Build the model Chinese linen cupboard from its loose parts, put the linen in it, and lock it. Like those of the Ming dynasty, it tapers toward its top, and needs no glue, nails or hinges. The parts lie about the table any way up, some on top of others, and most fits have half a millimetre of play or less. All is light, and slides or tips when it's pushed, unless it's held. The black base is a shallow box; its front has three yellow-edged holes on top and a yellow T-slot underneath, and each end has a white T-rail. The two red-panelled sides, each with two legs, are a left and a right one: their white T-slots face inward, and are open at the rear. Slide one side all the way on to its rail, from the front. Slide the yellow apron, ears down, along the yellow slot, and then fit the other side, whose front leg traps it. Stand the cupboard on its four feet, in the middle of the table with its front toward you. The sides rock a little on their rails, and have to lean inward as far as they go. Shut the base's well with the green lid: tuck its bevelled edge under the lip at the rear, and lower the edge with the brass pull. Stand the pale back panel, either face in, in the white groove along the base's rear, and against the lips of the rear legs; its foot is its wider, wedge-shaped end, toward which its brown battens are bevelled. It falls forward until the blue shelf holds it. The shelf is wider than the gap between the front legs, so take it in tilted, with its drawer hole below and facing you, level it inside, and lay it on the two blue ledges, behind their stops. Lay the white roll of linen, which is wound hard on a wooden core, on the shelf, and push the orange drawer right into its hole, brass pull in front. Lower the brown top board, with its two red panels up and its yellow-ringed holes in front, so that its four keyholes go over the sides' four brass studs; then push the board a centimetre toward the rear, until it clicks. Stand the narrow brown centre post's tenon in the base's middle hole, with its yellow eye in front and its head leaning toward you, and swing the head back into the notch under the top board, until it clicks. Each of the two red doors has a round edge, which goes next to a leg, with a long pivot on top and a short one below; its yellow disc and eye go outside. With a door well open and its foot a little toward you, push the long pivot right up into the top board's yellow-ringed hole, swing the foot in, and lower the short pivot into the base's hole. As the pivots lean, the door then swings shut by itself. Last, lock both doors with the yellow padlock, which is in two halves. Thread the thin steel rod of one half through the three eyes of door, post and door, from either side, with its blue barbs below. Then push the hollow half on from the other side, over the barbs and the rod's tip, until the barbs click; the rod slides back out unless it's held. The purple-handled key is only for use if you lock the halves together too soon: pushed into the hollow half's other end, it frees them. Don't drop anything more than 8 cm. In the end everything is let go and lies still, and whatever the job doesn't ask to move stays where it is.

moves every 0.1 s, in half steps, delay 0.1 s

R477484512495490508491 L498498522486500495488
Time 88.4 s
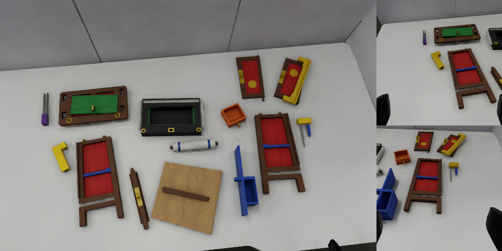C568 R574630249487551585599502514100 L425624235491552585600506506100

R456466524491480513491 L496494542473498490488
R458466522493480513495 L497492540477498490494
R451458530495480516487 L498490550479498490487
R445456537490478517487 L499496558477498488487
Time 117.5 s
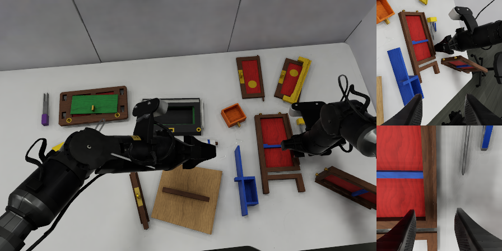C568 R572675301500600499600500506036 L506626289580557520560423479039

R491498511
R491498507
R494498503
hold
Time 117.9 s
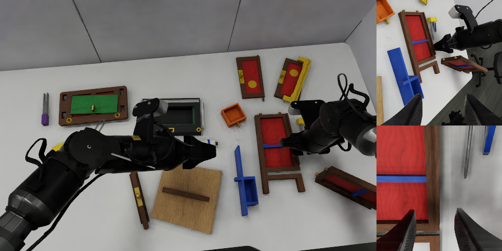C568 R571675303499600500600501505036 L506626289580557520560423479039

hold
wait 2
R504516498498500500500
R506530497
R508536495496502500500
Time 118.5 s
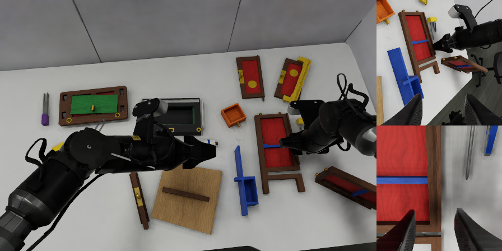C568 R571676303499600500600501505036 L506626289580557520560423479039

R509536493
R509532491
R509528491
R509520493
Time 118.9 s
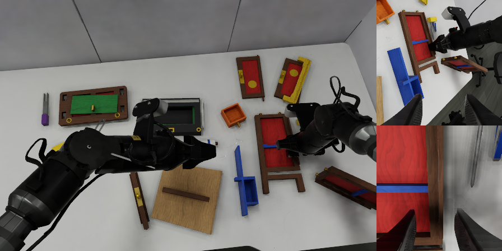C568 R571681303499600500600501505036 L506626289580557520560423479039

R505518492
R503518494
R501520494500500500500
R501518494
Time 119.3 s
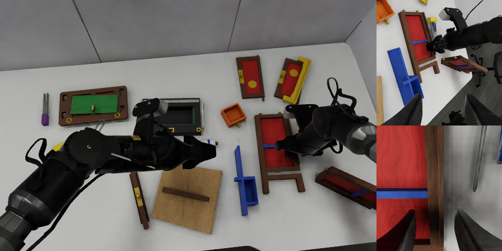C568 R571683304499600500600501505036 L506626289580557520560423479039

R503514494
R505510492
R505506490
R505506490
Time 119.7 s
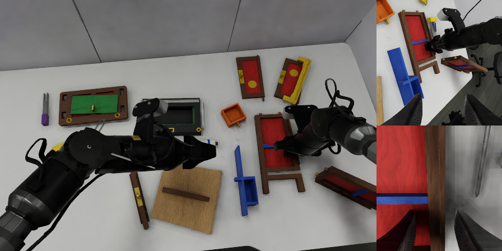C568 R571685304499600501600501505036 L506626289580557520560423479039

R505506490
R505506490
R503504492
R503502494
hold
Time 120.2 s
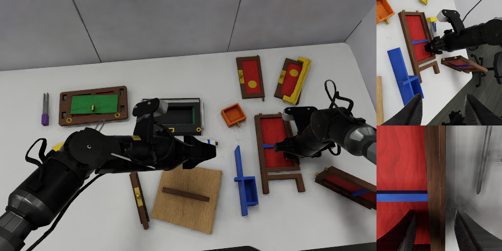C568 R571685303499600500600501505036 L506626289580557520560423479039

hold
R500500498500500500464 L512508501
R500500498500500500464 L526516502
R500502498498500500478 L524514502
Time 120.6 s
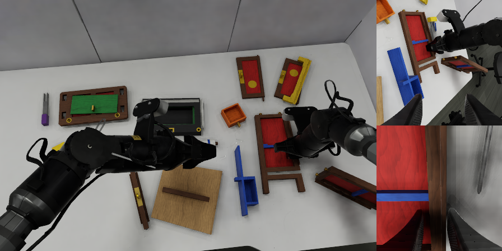C568 R571685303498600500600502505022 L507626289580557520560423479039

R502502498498500500488 L516508501
R502500498500500500488 L506500504
R502500498500500500488 L504498504
R498478500 L504498504
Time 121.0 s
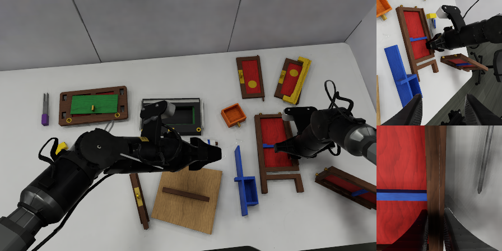C568 R570685303498600500600502505014 L509628288580557518560422479039

R496454502502498498490 L504498504
R490432501504496502490 L504500502
R486414505505496506490 L502500502
R468410503513490517490
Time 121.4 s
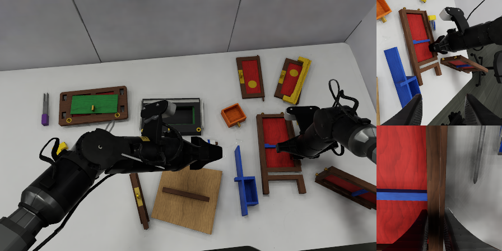C568 R571682302499600499600501505014 L510628289580557519560423479039

R448412500516484525490
R452430500514484523490
R442438495514482525490
R432440492516480527490
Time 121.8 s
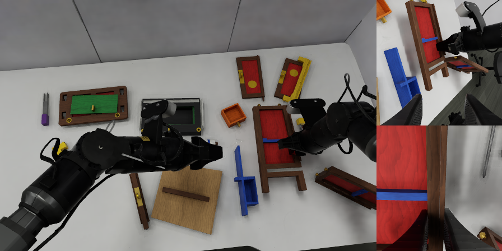C568 R565669302488599505599512511014 L510628289580557519560423479039

R440448495516482523490
R436444501518480526490
R430442502520478528490
R440448503518482524490
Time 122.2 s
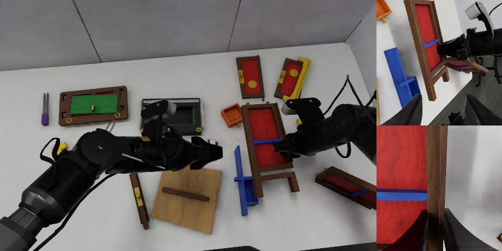C568 R557663300475596509595523521014 L510628289580557519560423479039

R435444506520482526490
R429438510522482528490
R439444511520484524490
R439440511522484524490
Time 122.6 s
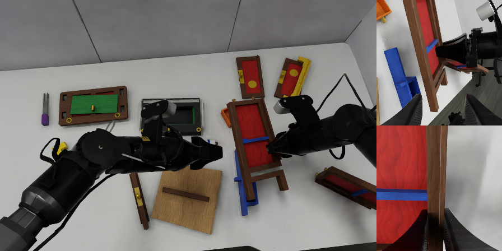C568 R549658299463592512590533529014 L510628289580557519560423479039

R445440513522484524490
R447438513522486524490
R457446512519488518490
R463448511517490515490
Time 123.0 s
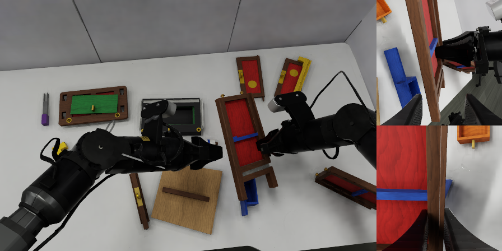C568 R540652300450585515582541539014 L510628289580557519560423479039

R467450511517492513490
R471450510517492513490
R473452510517492512490
R475454508515494511490
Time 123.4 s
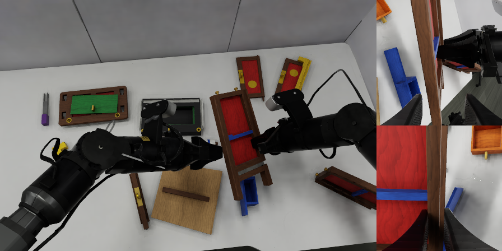C568 R537649300446582517579544543014 L510628289580557519560423479039

R475456508513494509490
R477456508513494511490
R477456506513494511490
R481460506513494509490
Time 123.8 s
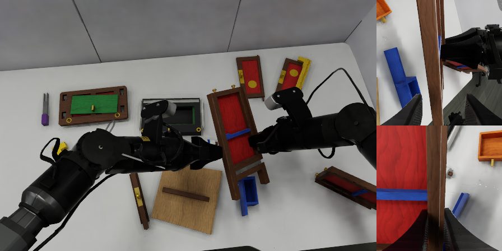C568 R535646300443580518577545546014 L510628289580557519560423479039

R485464507511496507490
R487470507510496505490
R489472507510498505490
R489472507510498505490
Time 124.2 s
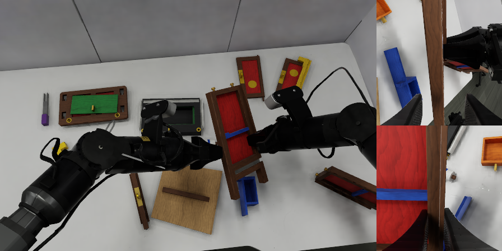C568 R534645300441578519575546547014 L510628289580557519560423479039

R489472507510498503490
R492476505508498503490
R494484503
R498492502
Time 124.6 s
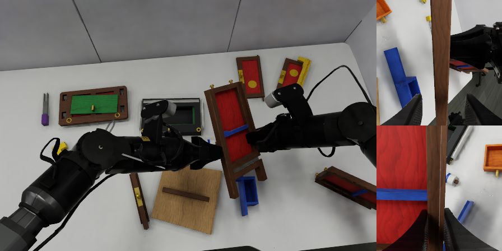C568 R533642301440577521574545549014 L510628289580557519560423479039

hold
hold
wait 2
L514510503498502500500
L523518508496504502500
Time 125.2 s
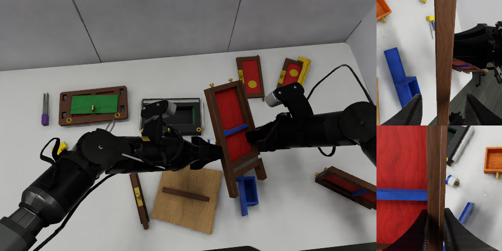C568 R532641301439576522574545550014 L510628289580557519560423479039

L527520508496504502500
L526516506
L522512504496502500500
L518510506
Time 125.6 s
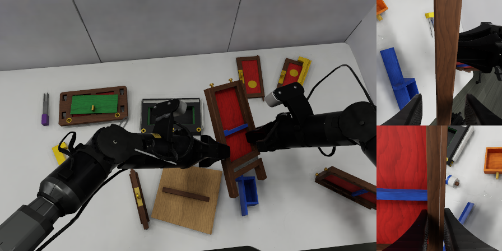C568 R532641301439576522574545550014 L514631290580557516560423479039

L512506505
L512506503
L514506505
L516508505
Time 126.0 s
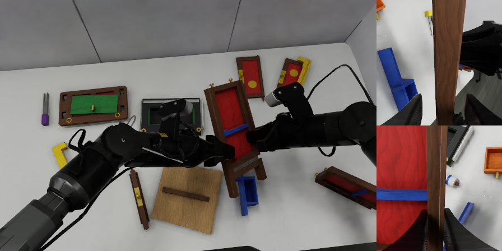C568 R532641301439576522574545550014 L516633290580558515560423479039

L514506505500498500500
L508504505
L504500504
hold
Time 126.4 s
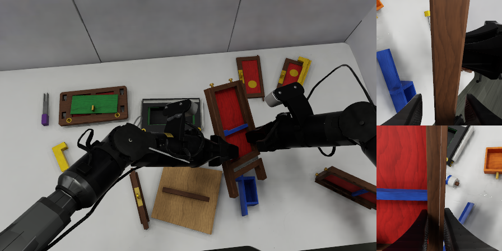C568 R532641301439576522574545550014 L518634291580558515560423479039

hold
hold
L500498502500498500461
L500498500500500500461
L500498500500500500476
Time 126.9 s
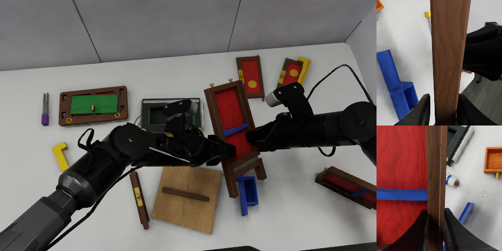C568 R532641301439576522574545550014 L518634291580558516560423479020

L500500500500500500485
L500500500500500500485
L500500500500500500485
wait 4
R500500500500500500521
R500500500500500500521
R500500500498500500517
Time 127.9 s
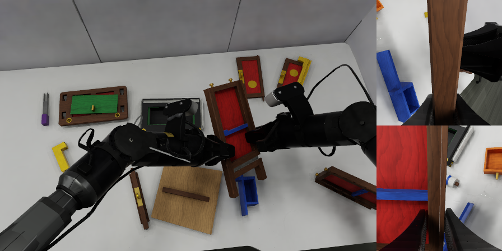C568 R532641301439576522574545550024 L519634291580558516560423479016

R500504498
R500506498 L500496500
R500508498 L500496500
R500506498 L500496500
R500506498
R500506498
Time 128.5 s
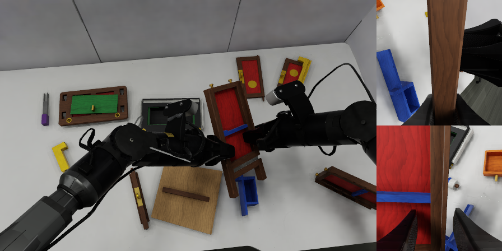C568 R532640302439576523574545550034 L519634291580558516560423480016

R500506498
R500506498
hold
hold
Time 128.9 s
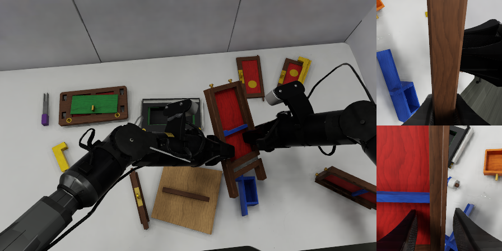C568 R532640302439576522574545550034 L519634291580558516560423480016

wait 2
R514492497 L493518507509490507490
R527480494500502498500 L489538515519478514490
R539464489 L482548521528470520490
R547446490 L476546522532468523490
R532460507495504492505 L468536521532468523490
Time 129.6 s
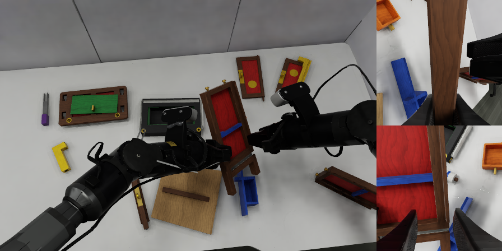C568 R535638300439577520574545549034 L517640293573561530568430478016

R514482525485506485505 L462530519534468523490
R492516542480512478506 L457526514532472523490
R476542550478516474500 L453524512530474521490
R474544542482514478500 L457518510525480518490
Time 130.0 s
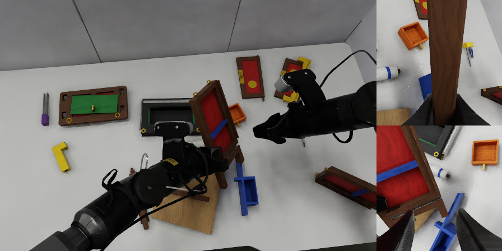C568 R538636303445582517578543545039 L513644295561563549578441478016

R472546544488516479500 L457514508525482518490
R468548545490514479500 L453512504525482518490
R464548545492516479500 L452514502525482518490
R460552547496518478506 L448514502524482520490
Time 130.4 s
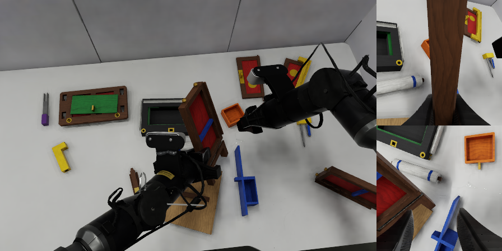C568 R531646310459590510587536533041 L506648295547561564587454479016

R456552546498518478506 L446512499524482520490
R456550546502518478500 L446510499524484520490
R456550548506520478500 L442508497524486522490
R454552548508520479500 L440506497524486522490
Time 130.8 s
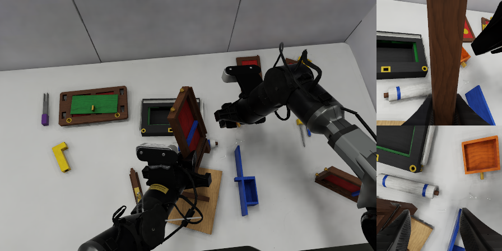C568 R524656316472595509594525524046 L499650294535557574593467481016

R454548548510520481500 L442504495524488522490
R454548544512522483500 L442498493526488522490
R456542540513520485500 L446496493524490520490
R461534537515518487500 L452492494524492520490
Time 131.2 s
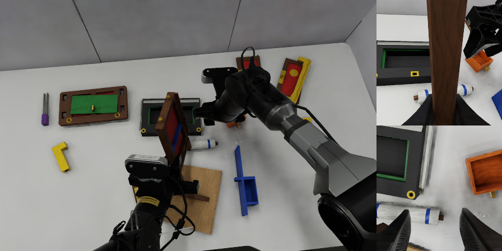C568 R517665321483598513598515516046 L491652293525552581596479483016

R467526533513516489500 L460492497521494516490
R471518530513514491500 L466488495519494514490
R476512524513510493500 L470486495519496514490
R482508519510508495500 L474486494517496512490
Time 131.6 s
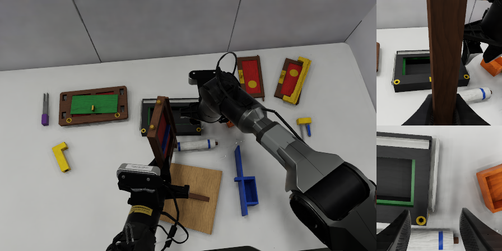C568 R511672325492598519599506508046 L485651292518546587598489485016

R487506515508506497500 L476486496515496509490
R487504515508506497500 L478488496513498507490
R487502515508506499500 L478488496513498507490
R487502513508506499500 L480488496513498507490
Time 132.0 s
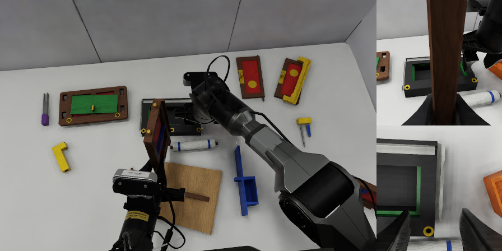C568 R508675326496597522600503505046 L482650291514541590599496486016

R489500513508506499500 L482488496511498507490
R493498511506504499500 L488490497510498505490
R495494512 L492492499508498503490
R497492510 L492494499
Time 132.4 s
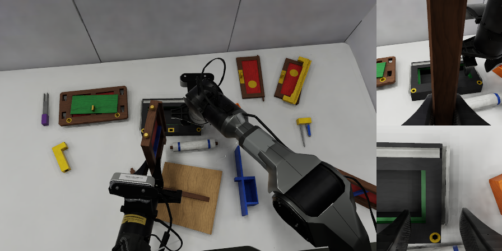C568 R506676327498597524600501502046 L480648290513537592599500487016

R499490508 L492496499
R499490506 L492498499
R499490506 L492500499
R499492506 L494500499
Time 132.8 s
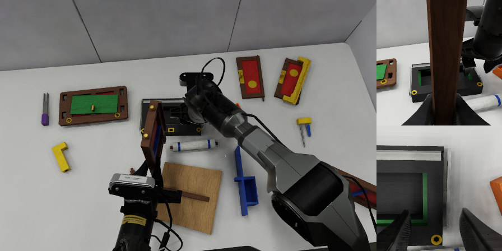C568 R506676327498597525600502502046 L480648290512536592599500487016

R500494504
R500494502
R500496502
R500496502
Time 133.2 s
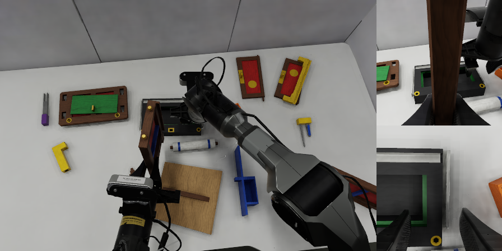C568 R506676328498597525600501502046 L479648290511535593599501488016

hold
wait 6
R504514504
R507526509
R509536511
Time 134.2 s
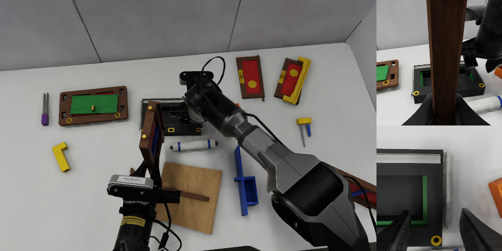C568 R506676328498597526600501502046 L479648290512535593599501487016

R507534509
R509538507
R508536505500502500500
R508536505
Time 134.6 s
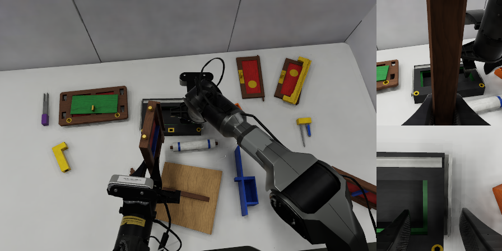C568 R506678329497596526600502502046 L479648290512535593599501487016

R508532505
R506532503
R504532502
R502534500496500498500
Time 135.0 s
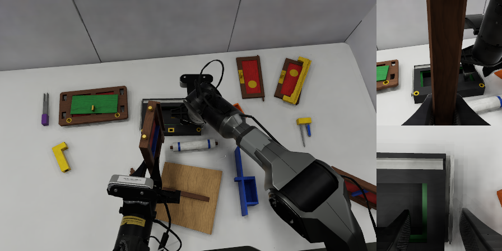C568 R506681329497596527600502502046 L479648290512535593599501487016

R502530500
R502522500
R502514500
R502510500
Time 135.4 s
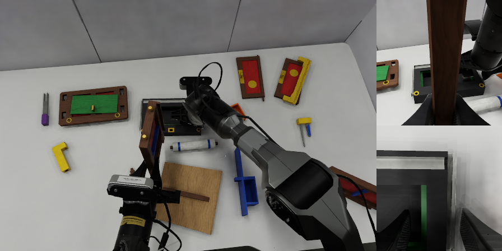C568 R506684329498597526600502502046 L479648290512535593599501487016

R502510500
R504512498
R504510498
R502508498
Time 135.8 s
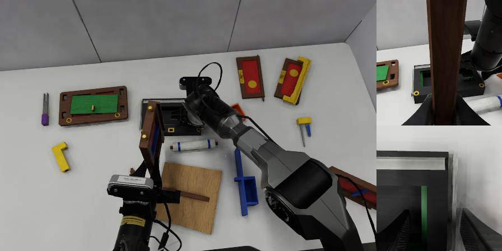C568 R505684329498597526600502502046 L479648290512535593599501487016

R502506500
R502504500
hold
hold
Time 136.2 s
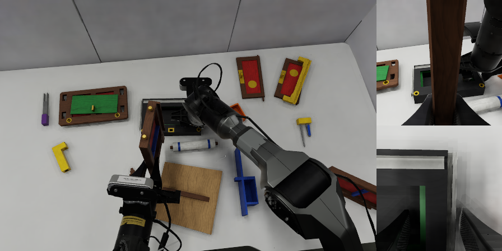C568 R506685329498597526600501502046 L479648290512535593599501487016

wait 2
R500500500500500500460
R500500500500500500460
R500500500500500500468
R500500500500500500471
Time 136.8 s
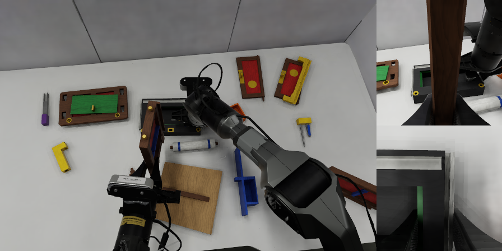C568 R506685329498597526600501502030 L479648290512535593599501487016

R500500500500500500471
R500500500500500500471
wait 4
R498476498
R498450496500500502490
R508430495
R514412497500502502490
R536412501504506502490
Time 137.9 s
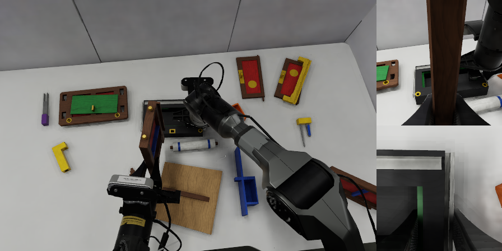C568 R508682328501597523600499502030 L479648290512535593599501487016

R556422503506512504490
R560438503506512503490
R566444500506512503490 L507506513498500502490
R562442497506512503490 L514512523
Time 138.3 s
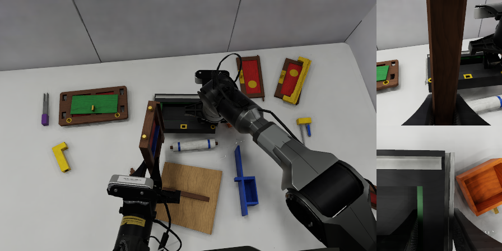C568 R517674326503598521600498497030 L479648290512535593599501487016

R558440497508512503490 L520514530496500502490
R540448503510508503490 L516510525
R532454503510506503490 L514508521
R526458500510506503490 L512506519
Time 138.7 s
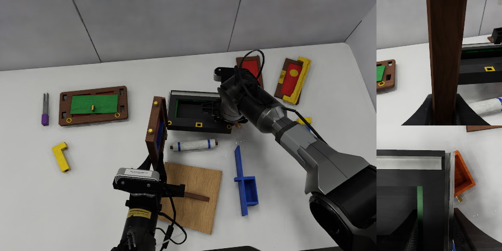C568 R526669324505598521600497491030 L481650294511536593599502488016

R524458500508506503490 L512506519
R522460504508504505490 L511504517
R518462506508504505490 L509502515
R516466503508502503490 L507502513
